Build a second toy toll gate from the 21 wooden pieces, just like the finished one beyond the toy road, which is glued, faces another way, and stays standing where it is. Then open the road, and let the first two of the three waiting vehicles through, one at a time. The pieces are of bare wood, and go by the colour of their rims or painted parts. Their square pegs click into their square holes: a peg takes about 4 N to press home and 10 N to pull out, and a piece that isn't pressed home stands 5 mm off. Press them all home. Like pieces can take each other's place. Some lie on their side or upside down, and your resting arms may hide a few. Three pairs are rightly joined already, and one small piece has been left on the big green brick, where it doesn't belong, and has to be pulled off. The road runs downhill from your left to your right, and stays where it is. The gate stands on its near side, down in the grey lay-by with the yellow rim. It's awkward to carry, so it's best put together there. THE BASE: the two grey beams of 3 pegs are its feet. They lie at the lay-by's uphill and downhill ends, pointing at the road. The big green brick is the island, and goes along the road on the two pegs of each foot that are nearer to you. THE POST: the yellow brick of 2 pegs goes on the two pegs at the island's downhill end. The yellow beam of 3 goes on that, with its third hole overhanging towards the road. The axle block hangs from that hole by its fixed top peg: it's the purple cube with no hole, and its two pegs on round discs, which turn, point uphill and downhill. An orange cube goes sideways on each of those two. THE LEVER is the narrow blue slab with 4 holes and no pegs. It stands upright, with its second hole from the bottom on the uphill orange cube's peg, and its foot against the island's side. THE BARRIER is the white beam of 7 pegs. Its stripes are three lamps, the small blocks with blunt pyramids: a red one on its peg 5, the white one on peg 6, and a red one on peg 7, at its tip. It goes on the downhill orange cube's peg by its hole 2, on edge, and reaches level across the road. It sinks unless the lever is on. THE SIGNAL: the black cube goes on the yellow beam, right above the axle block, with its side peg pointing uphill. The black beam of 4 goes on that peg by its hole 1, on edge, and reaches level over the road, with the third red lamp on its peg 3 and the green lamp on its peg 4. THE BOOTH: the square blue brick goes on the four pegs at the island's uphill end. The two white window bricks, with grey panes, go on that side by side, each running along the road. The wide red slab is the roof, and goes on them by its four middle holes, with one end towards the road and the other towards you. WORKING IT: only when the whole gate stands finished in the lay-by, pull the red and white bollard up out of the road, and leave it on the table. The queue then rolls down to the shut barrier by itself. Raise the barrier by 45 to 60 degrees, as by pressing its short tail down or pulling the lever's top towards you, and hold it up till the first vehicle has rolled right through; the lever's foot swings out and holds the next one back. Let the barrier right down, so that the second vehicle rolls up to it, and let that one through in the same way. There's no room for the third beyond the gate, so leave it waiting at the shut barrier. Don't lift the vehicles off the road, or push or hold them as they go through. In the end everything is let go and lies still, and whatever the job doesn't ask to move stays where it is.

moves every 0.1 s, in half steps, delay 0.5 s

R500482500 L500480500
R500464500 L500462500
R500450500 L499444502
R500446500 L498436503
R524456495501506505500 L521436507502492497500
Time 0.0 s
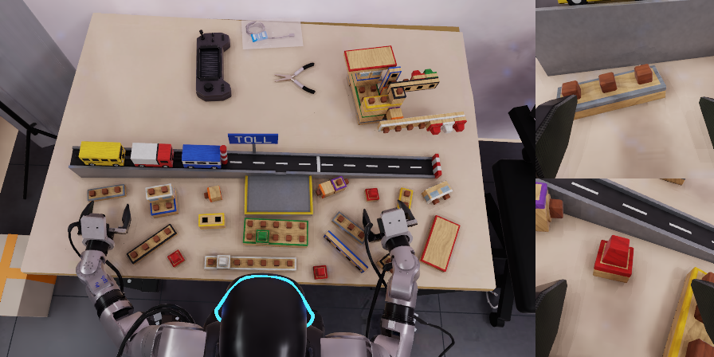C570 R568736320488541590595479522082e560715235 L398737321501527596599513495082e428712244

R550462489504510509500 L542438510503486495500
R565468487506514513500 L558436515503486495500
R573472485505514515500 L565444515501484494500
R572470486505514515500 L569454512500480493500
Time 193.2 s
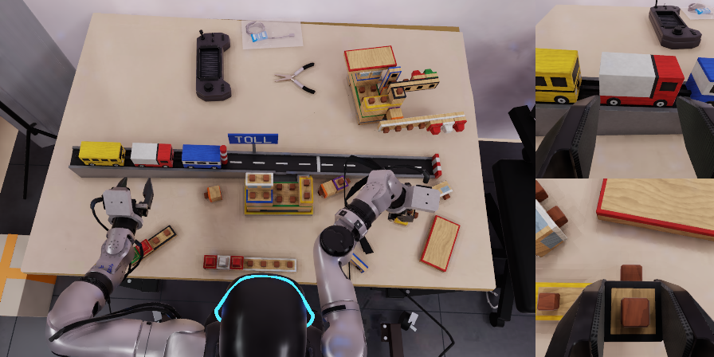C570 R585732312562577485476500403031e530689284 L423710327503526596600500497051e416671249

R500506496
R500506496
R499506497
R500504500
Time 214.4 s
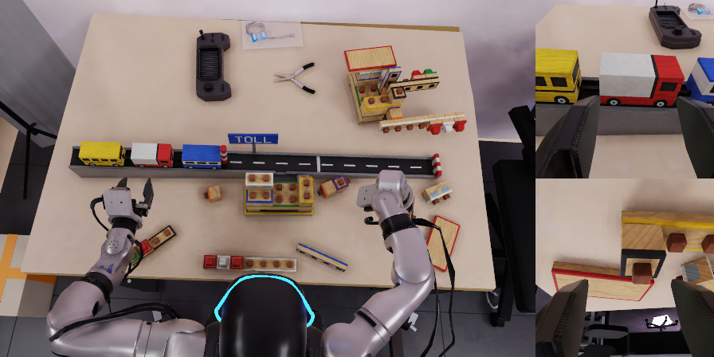C570 R580729311544589486525503597055e561679272 L423710327503526596600500497051e416671249

R511484509507502495500
R509484508506504497500
R508488507504504498500e496486502
R505492503
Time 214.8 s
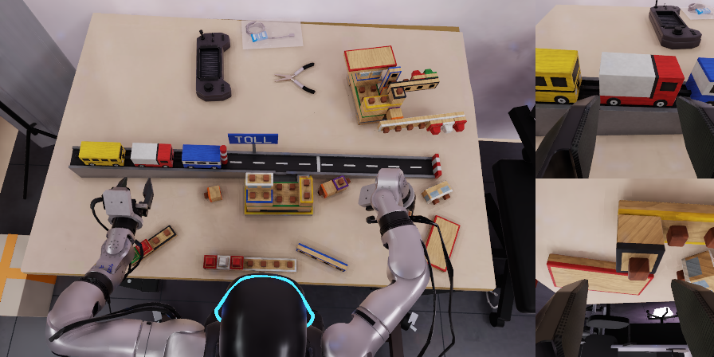C570 R582729311547587484525504597055e560679274 L423710327503526596600500497051e416671249

hold
R499502497
R500500500
hold
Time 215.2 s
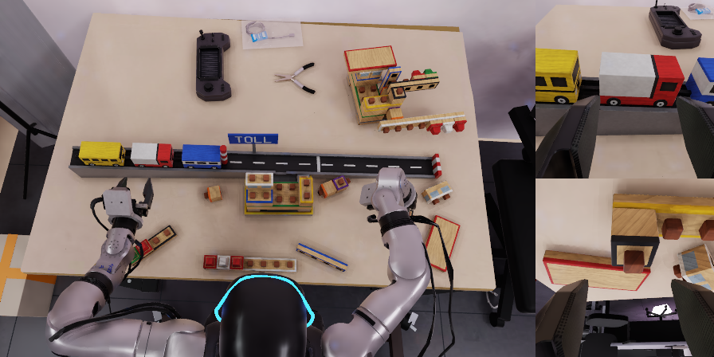C570 R583727313549586486526501597055e560679274 L423710327503526596600500497051e416671249

R505520499
R510534499503498499500
R513540498
R507530500
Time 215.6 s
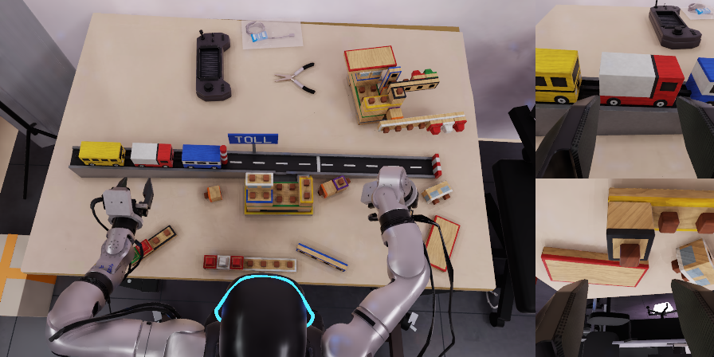C570 R583727313549586486527501596055e559678274 L423710327503526596600500497051e416671249

R506522501
R504520500
R504520500
R504518500
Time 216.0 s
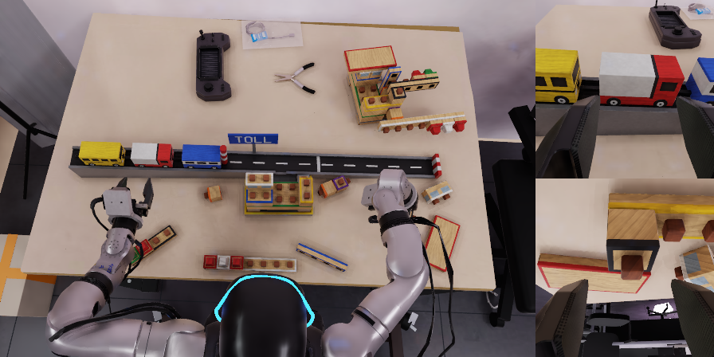C570 R584731312549586486526501597055e559680274 L423710327503526596600500497051e416671249

R504514500
R505514499e493498505
R505514499e492500507
R504512498
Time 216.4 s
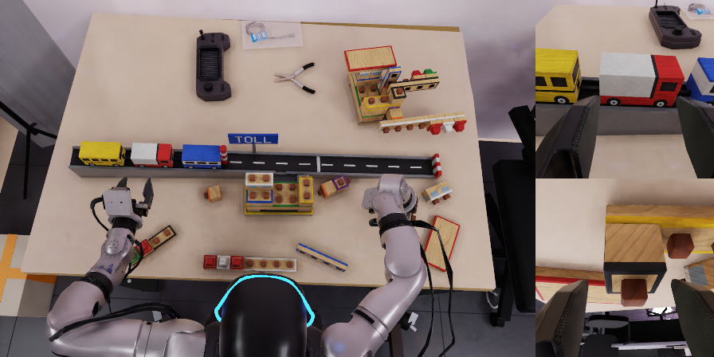C570 R586735312549586487526500597055e559682274 L423710327503526596600500497051e416671249

R504506498
R504502498
R501502498498500499460
R504502498498500499460
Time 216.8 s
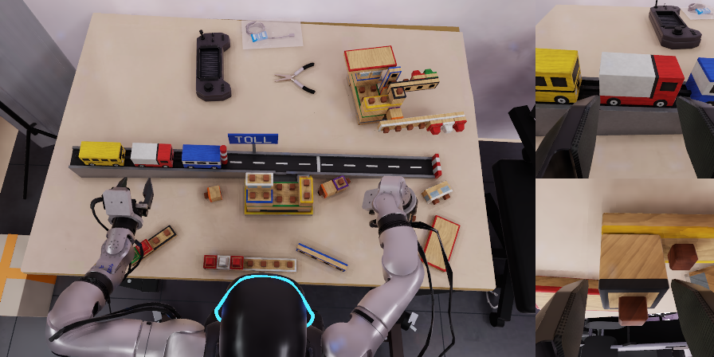C570 R586738312548587487526500597055e558683274 L423710327503526596600500497051e416671249

R504502498498502499460
R501500498498500499470
R501500498498500499470
R500502500500500500470
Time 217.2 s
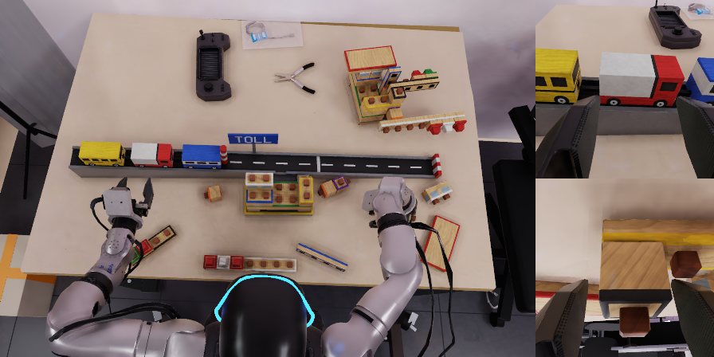C570 R586738312548587487526500597041e558683275 L423710327503526596600500497051e416671249

R500502500
hold
hold
hold
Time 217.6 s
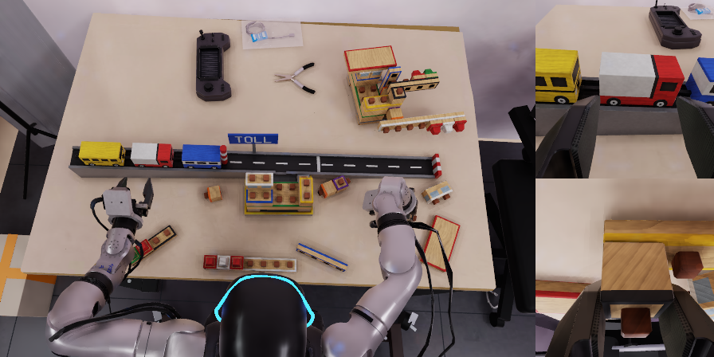C570 R587738312549586487526500596031e559682274 L423710327503526596600500497051e416671249

R498478496500488500490
R495456493500478500490
R487456495500464500490
R483470497500456500490
R482486495500454500490
R483492497502452501490
R480496498502452501490
R482496499502452501490
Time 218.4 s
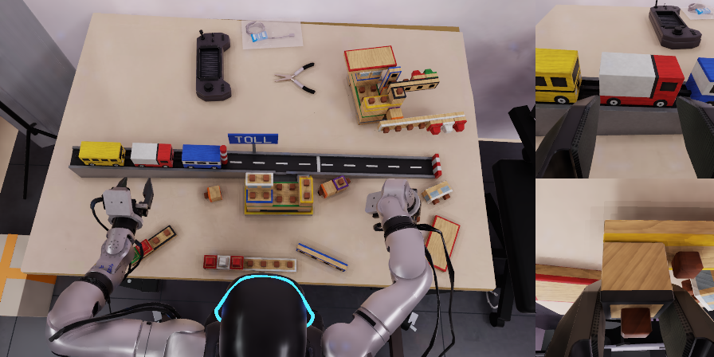C570 R587733310550586492517500599031e563679271 L423710327503526596600500497051e416671249

R483498497502454501490
R486498497503454499490
R484498496503454499490
R482498495502454501490
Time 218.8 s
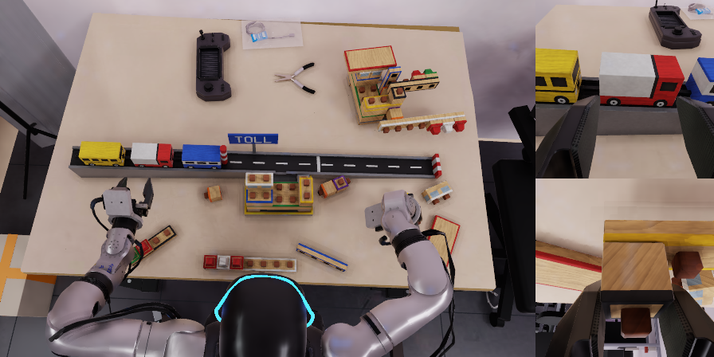C570 R586732307550586503492501600031e568674264 L423710327503526596600500497051e416671249

R482498495502454501490
R482500495502452501490
R483500493500452500490
R483500493500454500490
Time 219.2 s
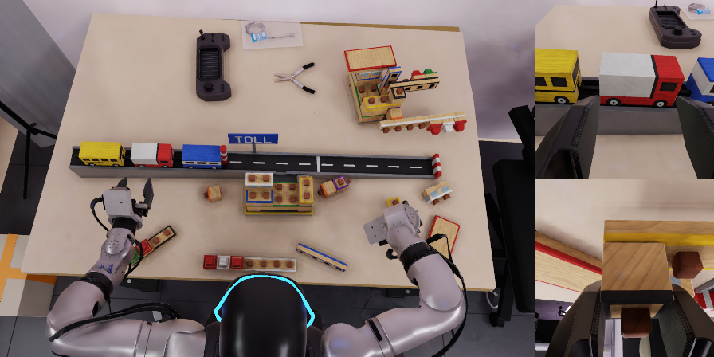C570 R585732305548586517466501594031e571671257 L423710327503526596600500497051e416671249

R483500493500454500490
R484500491502454501490
R485500489500454500490
R485500489500454500490
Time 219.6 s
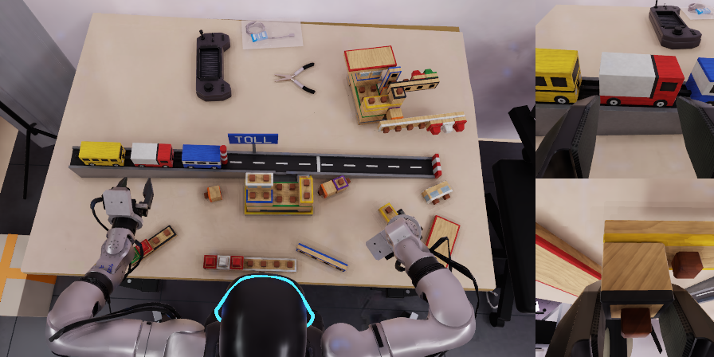C570 R583732303541586529443500582031e573669251 L423710327503526596600500497051e416671249

R484506491500454500490
R485512489501454498490
R489516491501466498490
R493516496501478498490
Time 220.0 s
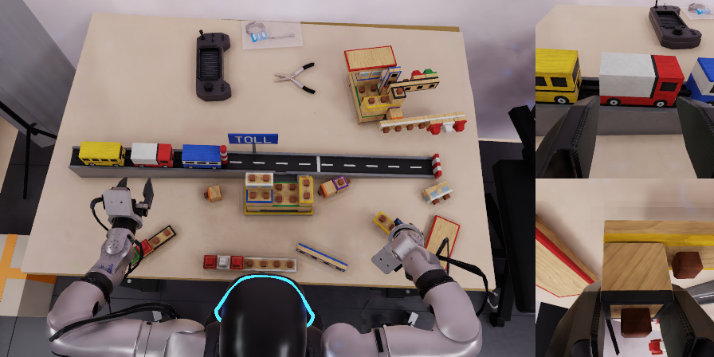C570 R581732301532587538424500565031e574667246 L423710327503526596600500497051e416671249

R496516500502486501490
R496514502502488501490
R499512502503490499490
R496512502503490499490
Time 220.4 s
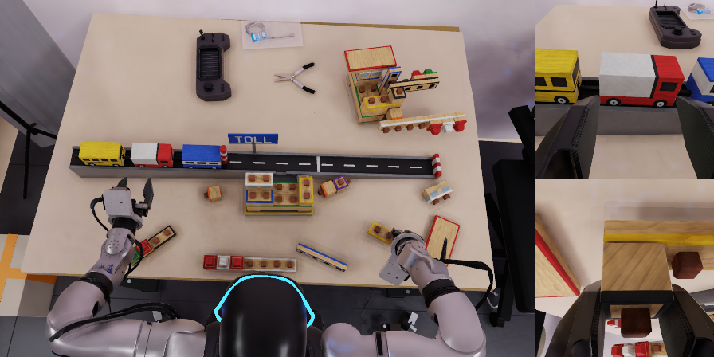C570 R580734299522587545410500544031e574667243 L423710327503526596600500497051e416671249

R498510503503494499490
R498504503
hold
hold
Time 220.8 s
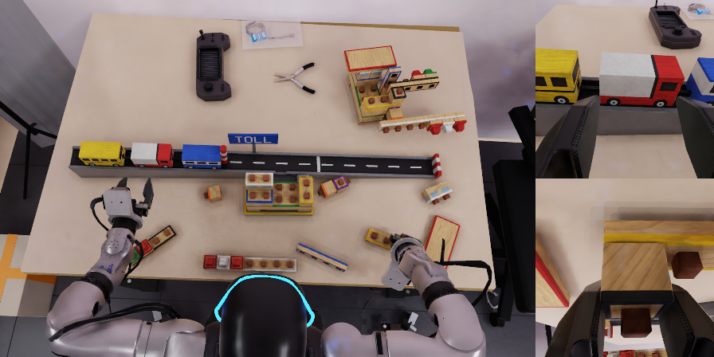C570 R579738298518587546407500537031e574667243 L423710327503526596600500497051e416671249

hold
R497500501500498500521
R497500501500498500521
R498500499500498500517
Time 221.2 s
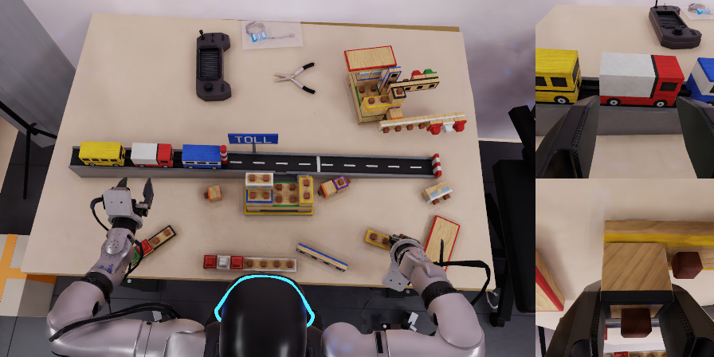C570 R579739298518586547406500535031e574667244 L423710327503526596600500497051e416671249

hold
hold
hold
hold
hold
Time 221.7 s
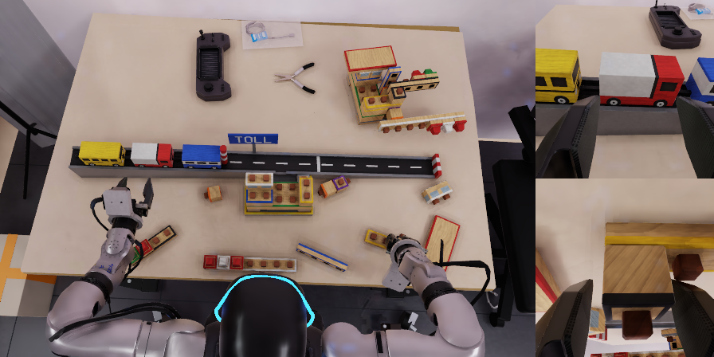C570 R579739298518586547406500535050e574667244 L423710327503526596600500497051e416671249

hold
hold
hold
R496468491
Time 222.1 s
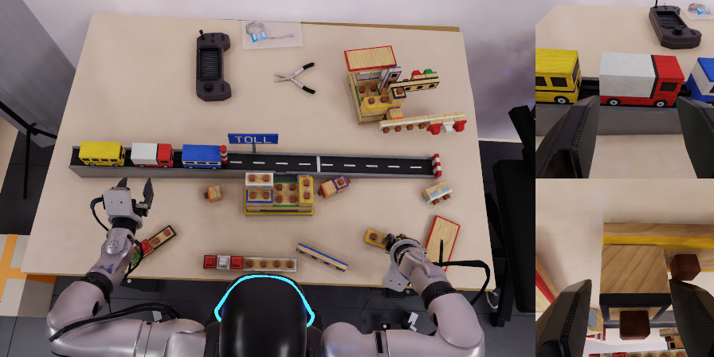C570 R579739298517586548406500534051e574667242 L423710327503526596600500497051e416671249

R490434481
R470432504506492506500
R447452532509484512500
R443464548513482514500
R442464552517482514505
R443464555519482515505
R440466556519482515500
R439464555518482517500
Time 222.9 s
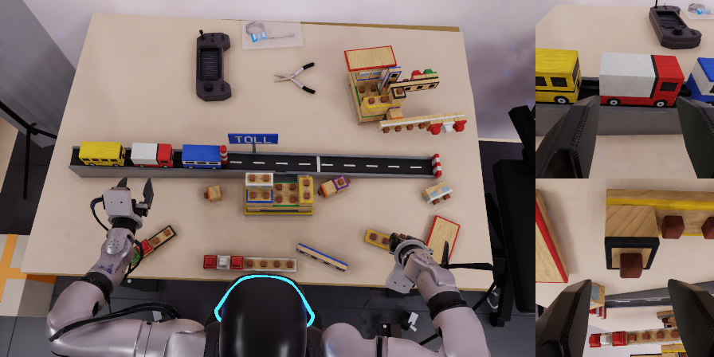C570 R576728299514585551405497531051e573664238 L423710327503526596600500497051e416671249

R438460552520482518500
R442460550520482518500
R439458546520482518500
R435454546520482518500
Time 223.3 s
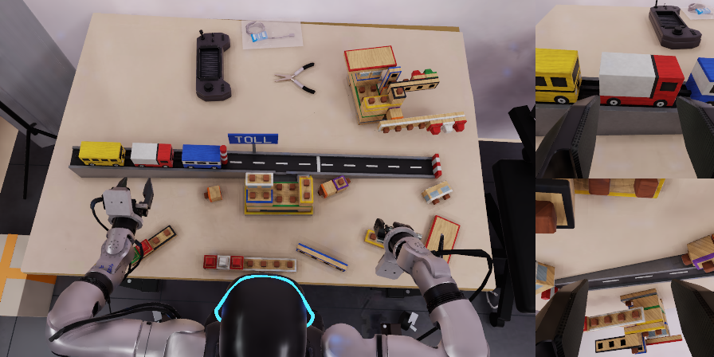C570 R565723307501580560403487519055e573665241 L423710327503526596600500497051e416671249

R437454542520484518500
R428444542521482524500
R418434543524478527500
R410426541525474528500
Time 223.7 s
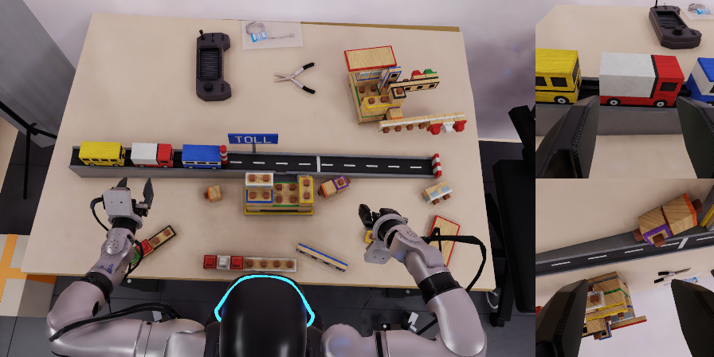C570 R555717315485573566403476505055e573665245 L423710327503526597600500497051e416671249

R409422538526474531500
R411418530526476531500
R414414525525476533500
R417410517525476533500
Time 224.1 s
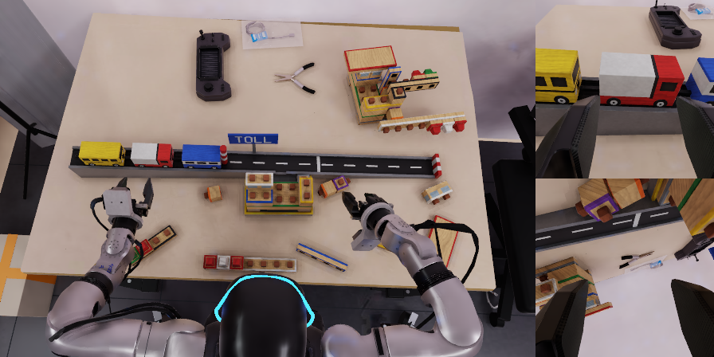C570 R543710321468563571407464491055e573666249 L423710327503526597600500497051e416671249

R420410512524476535500e492512526
R425406506524476535500e493512524
R427402502524476535500
R433392496526476536500
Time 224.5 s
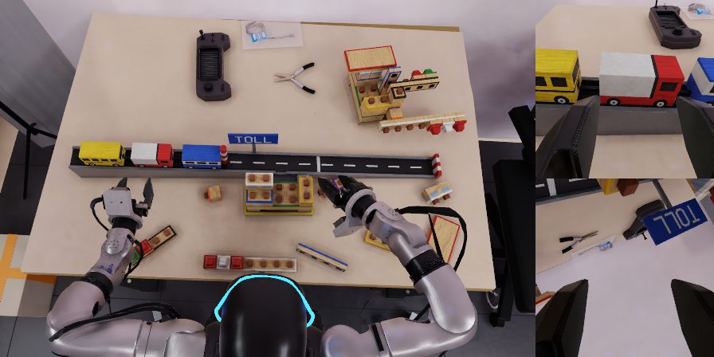C570 R527698326447546571418451471055e571666254 L423710327503526597600500497051e416671249

R438396492525476537500
R445398487522478538500
R450398483522478538500
R459396479521478540500
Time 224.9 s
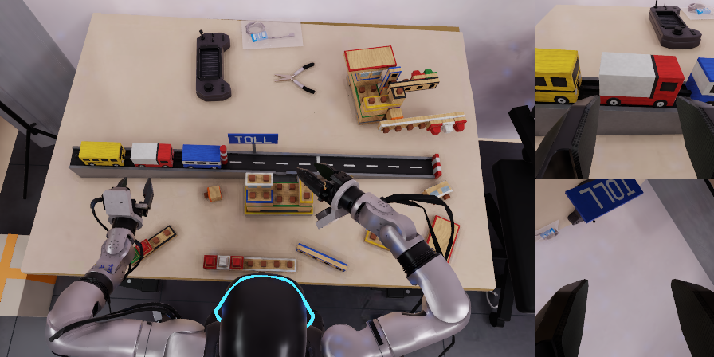C570 R514685327430527566434442453055e570668258 L423710327503526597600500497051e416671249

R463396476521478540500
R471396474521478540500
R476396470521478540500
R486396469520480541500
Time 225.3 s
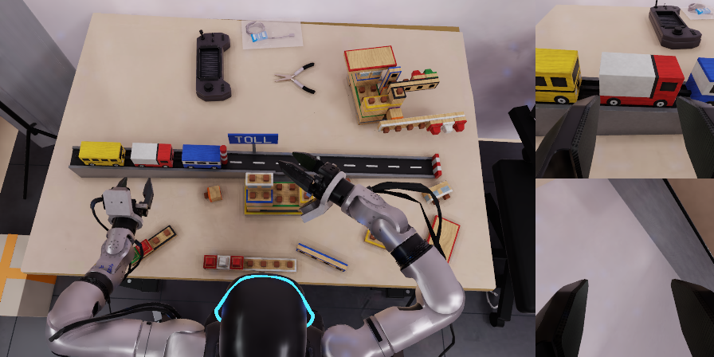C570 R504671325418504557454436438055e568668262 L423710327503526597600500497051e416671249

R491398467520480541500
R499400465519480543500
R506404466517480542500e490512517
R514408464517480542500e491514516
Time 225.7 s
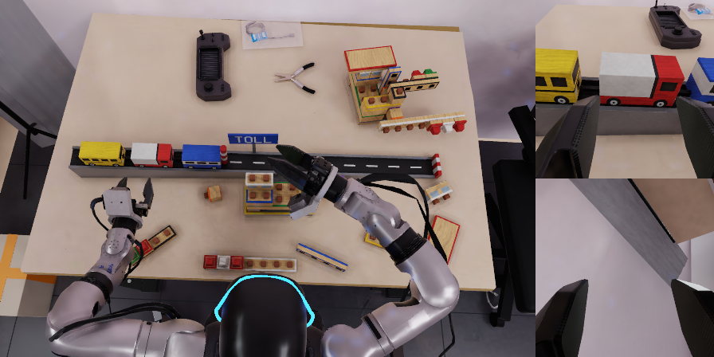C570 R498656320413480545477436427055e567669265 L423710327503526597600500497051e416671249

R521410464517482542500
R528412463517482542500
R533416466516482544500
R541424468514482545500
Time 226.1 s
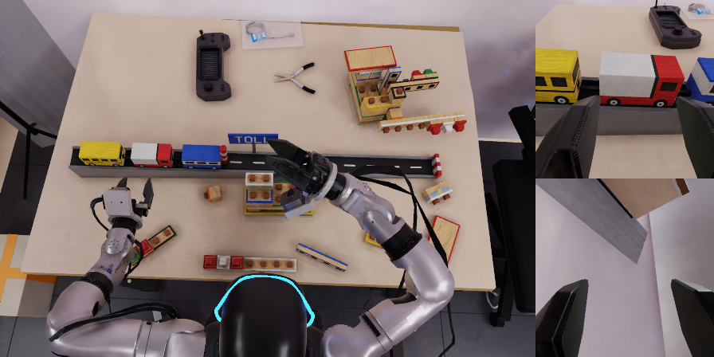C570 R497642315416456531501441420055e565670267 L423710327503526597600500497051e416671249

R546428469514484545500
R554434471514484545500
R558438471514484545500
R563446474511486545500
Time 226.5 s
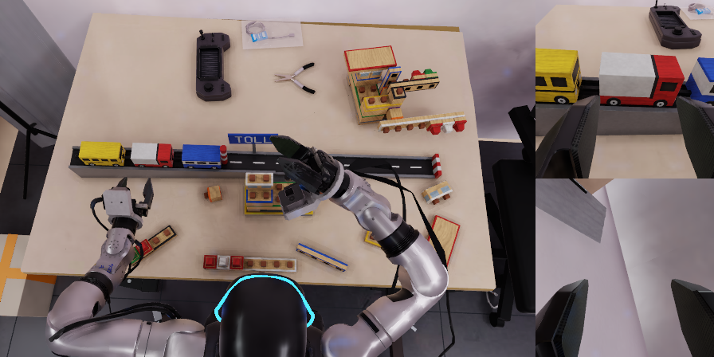C570 R501629309426435518523451416055e564672269 L423710327503526597600500497051e416671249

R567450476511486545500
R572456479511486545500
R573462482511486545500
R578470485510488547500
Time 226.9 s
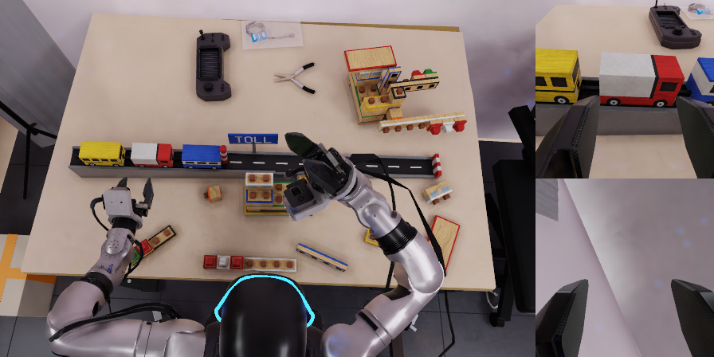C570 R509619305443418506542466416055e563673271 L423710327503526597600500497051e416671249

R580476486510488547500
R584484490510490547500
R585490493508490546500
R585498496505490547500e489526512
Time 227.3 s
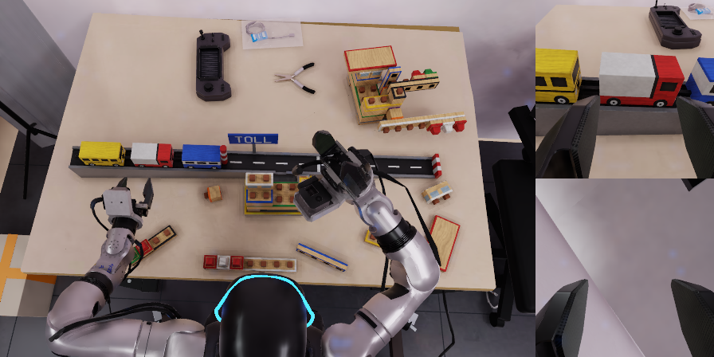C570 R520612302466406497555483418055e562675272 L423710327503526597600500497051e416671249

R584502498505490547500e487526511
R584510498507492548500
R584514498508494546500
R580526505505492547500
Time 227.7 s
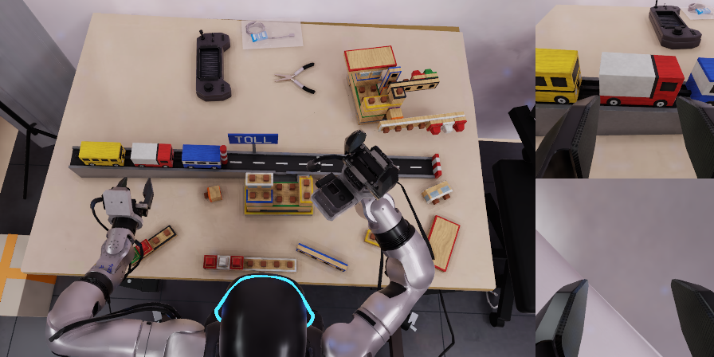C570 R534610300493401491561503421055e561678273 L423710327503526597600500497051e416671249

R579532506504492546500
R551522504504494530500
R548526505502496529500
R551536508502496533500
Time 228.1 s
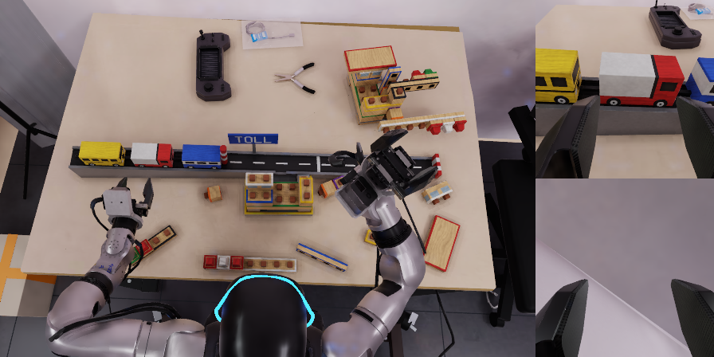C570 R549613301521403488561522424055e559682274 L423710327503526597600500497051e416671249

R540530507500496528500e481526510
R542532508502496529500e475528511
R547540506502498533500
R536530505502498524500
